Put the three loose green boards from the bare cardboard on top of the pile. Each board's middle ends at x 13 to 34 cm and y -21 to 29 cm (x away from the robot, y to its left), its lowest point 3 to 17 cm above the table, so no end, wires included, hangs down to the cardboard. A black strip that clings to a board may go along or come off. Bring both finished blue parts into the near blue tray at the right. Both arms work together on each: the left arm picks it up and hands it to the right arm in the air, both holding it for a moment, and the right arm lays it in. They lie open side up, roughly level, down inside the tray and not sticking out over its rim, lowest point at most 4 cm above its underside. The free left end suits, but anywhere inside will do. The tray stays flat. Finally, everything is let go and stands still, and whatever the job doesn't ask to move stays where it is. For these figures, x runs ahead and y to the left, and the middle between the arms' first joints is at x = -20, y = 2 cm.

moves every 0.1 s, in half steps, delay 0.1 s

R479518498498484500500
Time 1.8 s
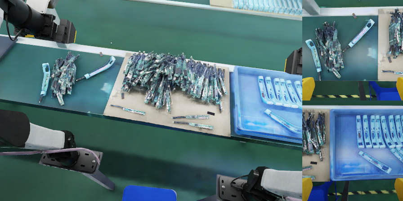C559 R604601335511587547598497482094 L426599367506586551599503483094

R456536494494468501500
R438546493494454501491
R426540495500446500491
R424538495502444502491
R424538493500442502495
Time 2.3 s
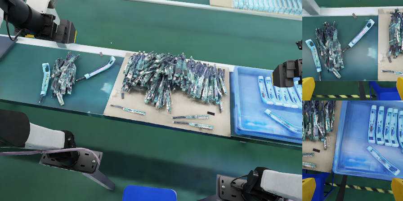C559 R596611333501591542600498502085 L426599367506586551599503483094

R424540493500442502493
R424540495500442500495
R424540493500442500492
R424540493500444500494
R426542493500444500493
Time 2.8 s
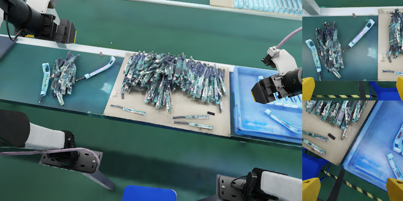C559 R583622331487593534593499537074 L426599367506586551599503483094

R425542491500444500495
R427542490500444500493
R427542490500444500495
R427544490500446500493
R427548490498446498494
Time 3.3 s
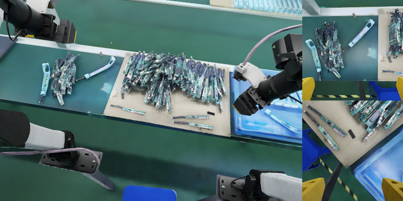C559 R568633329478595524571499570062 L426599367506586551599503483094

R427552490496446499492
R429554490494446499495
R431554490493446497493
R431554490495446497495
R442564492498452498494
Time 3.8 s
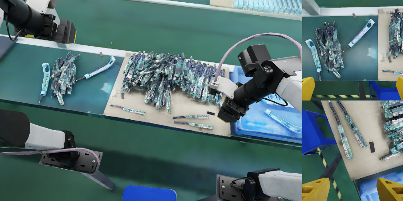C559 R555644327475596512543500590051 L426599367506586551599503483094

R456572494498458498500
R472562493496468499500
R483554493496476499500
R487546498498482500500
R489542498498486500500
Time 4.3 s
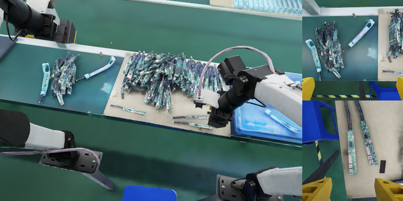C559 R550657327476597506525500597048 L426599367506586551599503483094

R491538497498488500500
R491530497498488502500
R491526495498490502500
R491522495498492502500
R491522497498492502500
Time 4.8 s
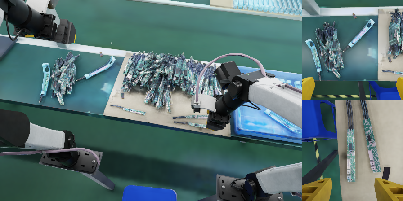C559 R550662328476597505521500598048 L426599367506586551599503483094

R491522497498492502500
R491522497498492502500
R493516495498494502500
R493510495
R491506497
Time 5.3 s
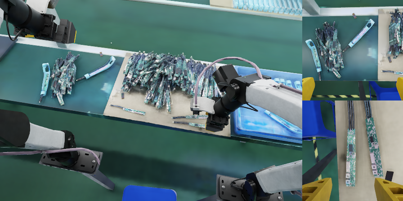C559 R550665327476597504518501598048 L426599367506586551599503483094

R492504499
R492504499
R491502497
R493502497
R493502497
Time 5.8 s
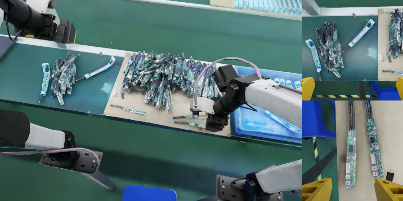C559 R550666328476597504517501599048 L426599367506586551599503483094

R496502499
R498500498
hold
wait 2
R499504496
R499508492
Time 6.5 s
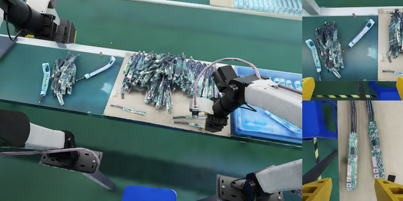C559 R549666327475597503517501599048 L426599367506586551599503483094

R501508492
R501508496
R500510500
R500512500
R502514498
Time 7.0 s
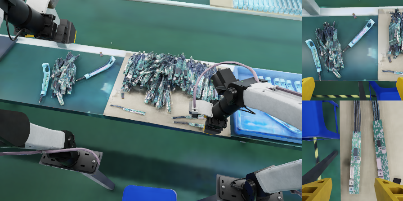C559 R549669326475597503516501599048 L426599367506586551599503483094

R502516498
R502518498
R502518500
R502518500
R502518500
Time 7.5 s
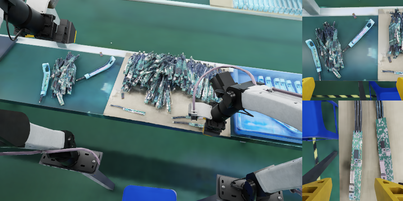C559 R549672326475597503516501599048 L426599367506586551599503483094

R502518498
R502512498
R502512498
R502514500
R502518500
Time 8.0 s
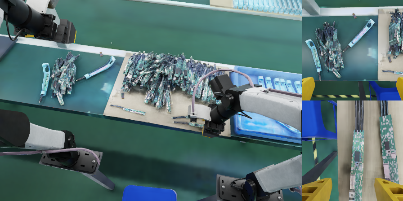C559 R549675326475597504516501599048 L426599367506586551599503483094

R502520498
R502518498
R502518498
R504520497
R500500500500500500500
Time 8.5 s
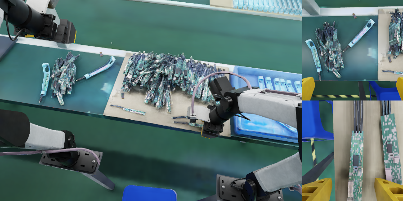C559 R548677326474596505516499599048 L426599367506586551599503483094

R500500500500500500500
hold
hold
R500500500500500500460
R500500500500500500460
R505502503502502498475
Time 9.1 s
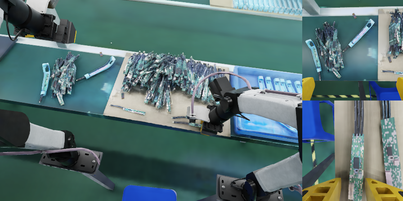C559 R548677326473596505515500599020 L426599367506586551599503483094

R504502501500502498487
R504502501500502498487
R504502501500502498487
R504452501500512498490
R504404501498524498490
R500364520504536499490
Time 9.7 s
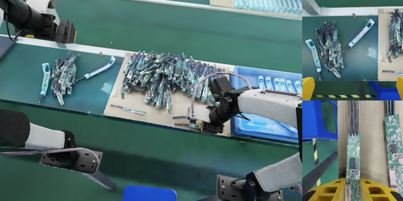C559 R549676324475597501517504598014 L426599367506586551599503483094

R490342548515542503490
R495362562513546504490
R502386567511550504490
R510420579509552505490
R516448589507554503490
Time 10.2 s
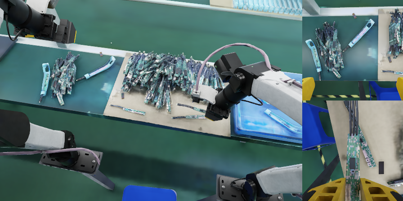C559 R548652331476597509539502592014 L426599367506586551599503483094

R519470574502546502490
R521478575500544500490
R523476585502546502490
R523476585504544501490
R525478585506544501490
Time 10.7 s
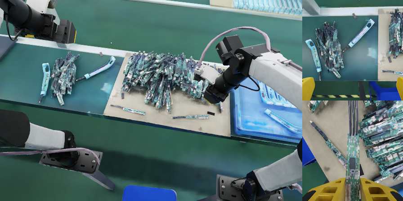C559 R551650347479597514563503577014 L426599367506586551599503483094

R524476591507546503490
R524474589509544503490
R527476593509546503490
R527476595508548501490
R526478589508544501490
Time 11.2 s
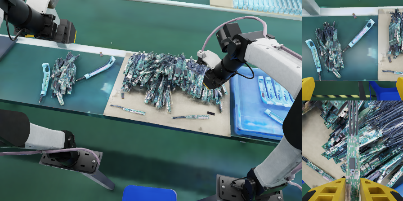C559 R553649361482597519578502562014 L426599367506586551599503483094

R525492575506540501490
R525500561506534501490
R522504553506528501490
R519504539506522501490
R515504530506516501490
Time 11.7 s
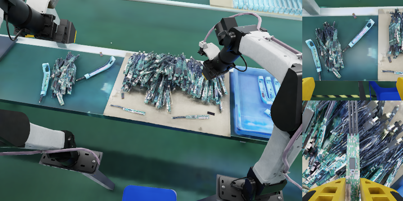C559 R555652371486597522588502547014 L426599367506586551599503483094

R516502522506512501490
R515508514504510499490
R516514507502508498490
R517520503500508498490
R517520503500508498490
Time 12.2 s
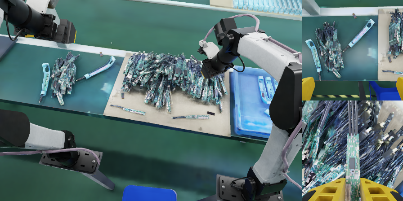C559 R554654374486596526589501545014 L426599367506586551599503483094

R517518503500508498490
R515512503498508498490
R515508503500508498490
R515504505500508500490
R515500503500508500490
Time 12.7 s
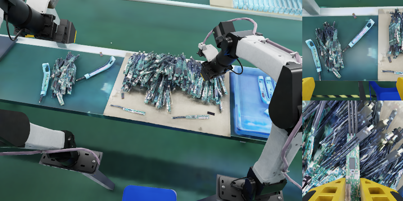C559 R555657374486596525589501545014 L426599367506586551599503483094

R515500503500506500490
R515500503500506498490
R513500504500506500490
R509500503
R504500501
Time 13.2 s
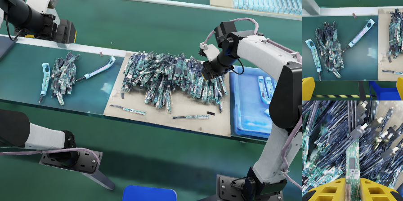C559 R556657374487596526590501543014 L426599367506586551599503483094

hold
hold
hold
R500500500500500500514
R500500500500500500514
R500500500500500500511
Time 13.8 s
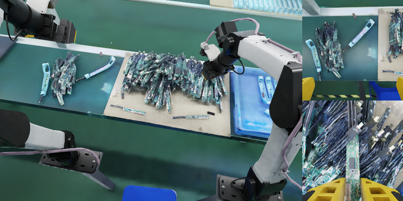C559 R556657374487596526591501542021 L426599367506586551599503483094

hold
hold
hold
R499458496500496498500
R497418492
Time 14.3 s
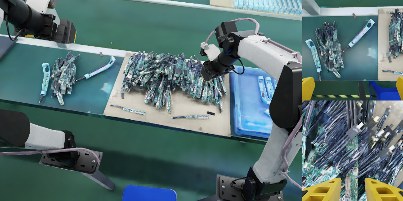C559 R556657374487596525591501542026 L426599367506586551599503483094

R486416480506480497500
R475428472514464500500
R470450444512452498505
R464460423511444496505
R455468417510438496505
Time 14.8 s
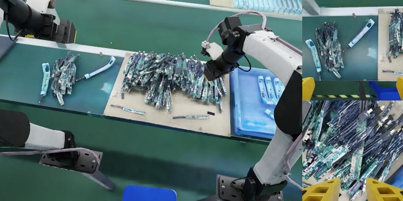C559 R556650366488597521584499554030 L426599367506586551599503483094

R453474417510434496500
R454474421510434498500
R454476421510434500500
R450478424513436502505
R450482424513436502505
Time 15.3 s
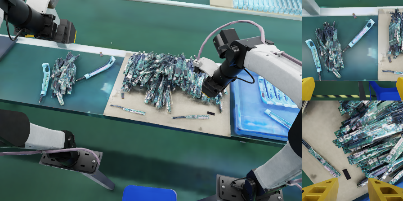C559 R550650349484597517560496580035 L426599367506586551599503483094

R445492429513436502505
R441500433511436502500
R446524447511436502500
R454540459511440502500
R468530469507452503500
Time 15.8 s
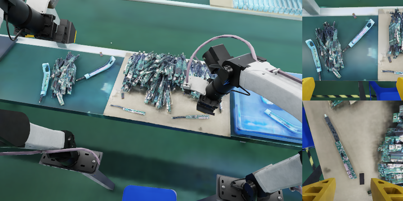C559 R543654339481597515531492595039 L426599367506586551599503483094

R478526478505462503500
R480526489505468505500
R482532489503470504500
R485532486500474502500
R485528486498476502500
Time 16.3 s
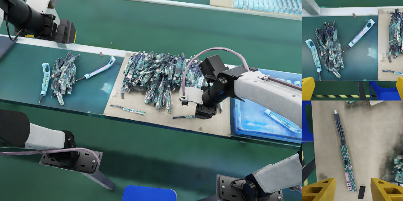C559 R541662338478597515514488598039 L426599367506586551599503483094

R486522488499480504500
R486518490501482504500
R488516490499484504500
R488516490499484504500
R488516490499484504500
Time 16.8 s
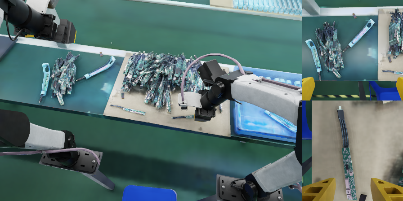C559 R541667338478597514507487599039 L426599367506586551599503483094

R488512490499486504500
R488506490499488504500
R488502490499490504500
R488500490499490504500
R488500490499492504500
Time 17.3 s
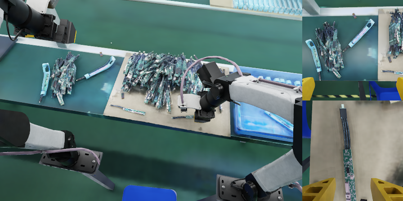C559 R541669337478597513504487599039 L426599367506586551599503483094

R488498492499492504500
R491498494499494504500
R493498495
R495498497
hold
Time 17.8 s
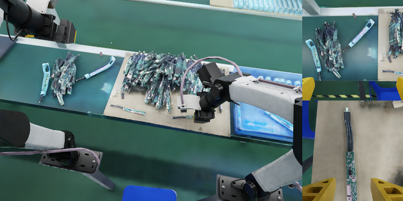C559 R540669337475596512501488599039 L426599367506586551599503483094

hold
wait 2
R498514500
R498528498
R499534496
R501528494
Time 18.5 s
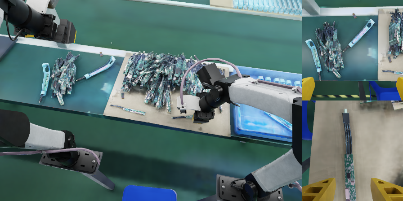C559 R539671337474596513501487599039 L426599367506586551599503483094

R499524496
R498522498
R498524498
R499524496
R499524496
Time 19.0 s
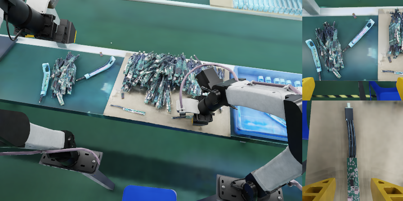C559 R539675337475596513501487599039 L426599367506586551599503483094

R499522496
R499518496
R498512498
R499514496
R499514496
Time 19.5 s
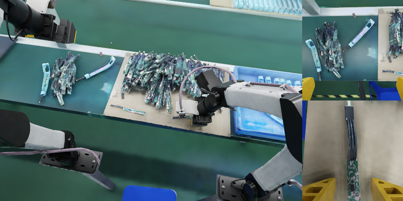C559 R539677337474596513501487599039 L426599367506586551599503483094

R499512496
R501512496
R501512496
R501512496
R501512496
R501512496497500496461
R501512496497500496461
R501510496497500496485
R503510495498500498488
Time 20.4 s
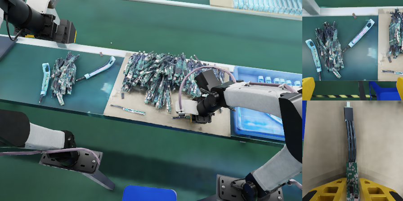C559 R539677337474596513501487599013 L426599367506586551599503483094

R503510495498500498488
R503510495497500496488
R503462495496514499490
R504412497496526499490
R500370510498538500490
R490336544515546505490
R489346565520552509490
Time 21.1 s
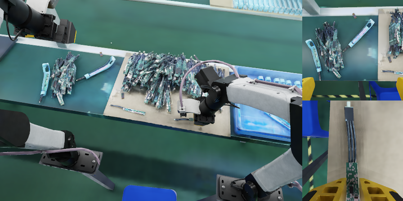C559 R540668333479597506510496599013 L426599367506586551599503483094

R497370563515554505490
R505408574509558505490
R509432588509560505490
R513460597505562503490
R522474600500564502490
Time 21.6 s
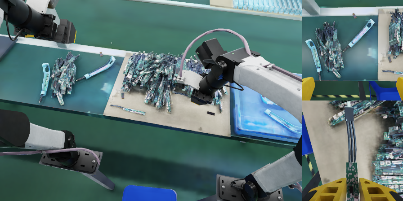C559 R537649347479596519541491591013 L426599367506586551599503483094

R523478573502550500490
R523476575504550501490
R523472585504554501490
R521472575506546501490
R526476577506548501490
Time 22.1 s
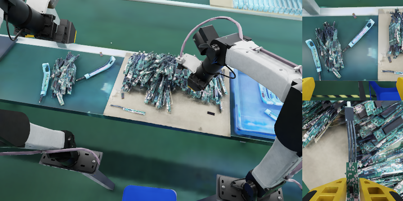C559 R538650361484596522565494576013 L426599367506586551599503483094

R525474585506552501490
R523474575506544501490
R528476576506548501490
R528474580506550501490
R525474573508544501490
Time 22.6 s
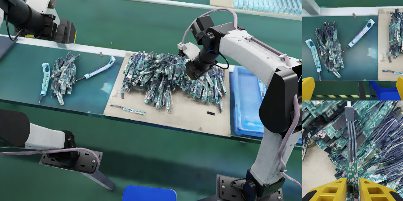C559 R538649373488596524580495559013 L426599367506586551599503483094

R529492560506540501490
R527502550506536501490
R526502544506530499490
R525504536508524499490
R522498533510518498490
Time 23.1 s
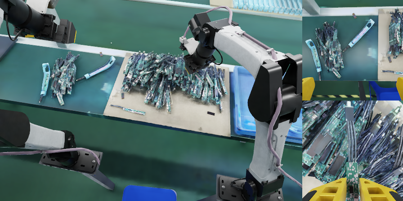C559 R539653379492597525589496546013 L426599367506586551599503483094

R521498525508514499490
R523506516506512497490
R525514514504510497490
R526518510501510496490
R526516510501510496490
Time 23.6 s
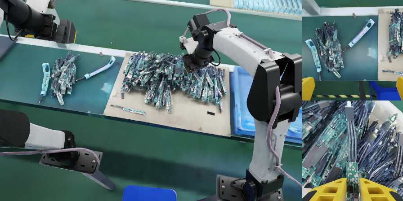C559 R539655381491596528589495545013 L426599367506586551599503483094

R524514510502510498490
R526510510501510496490
R526504510501510496490
R524500510502510498490
R524500510502510498490
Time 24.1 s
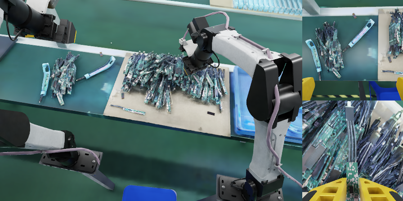C559 R539657381491596528589495544013 L426599367506586551599503483094

R524500512502510498490
R522500510501508496490
R513498506502506498490
R505498503
R501496504
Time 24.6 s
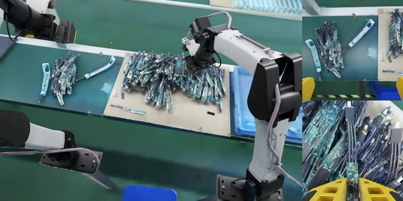C559 R542657382494596528591494541013 L426599367506586551599503483094

R500496502
R500496502
R500496502
R498496502
R498496502
R498496502
R498496500
R498496500
hold
hold
R498496502
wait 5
R498496500500500500514
R498496502500500500514
R498496500500500500511
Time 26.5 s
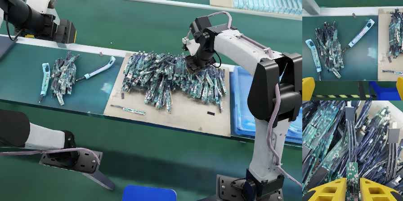C559 R542657383494595529591493540025 L426599367506586551599503483094

R500500498
R501504496
R501504496
R499466492498498498500
R496426487
R479428471504490499500
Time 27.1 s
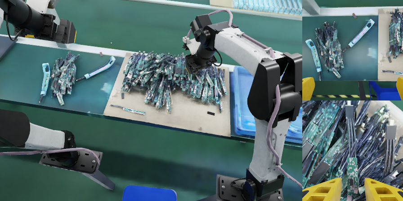C559 R543654381495596526591494540025 L426599367506586551599503483094

R465450453508482501500
R464468435506478499500
R456472422506474499505
R456476421506472499505
R456482414504472499500
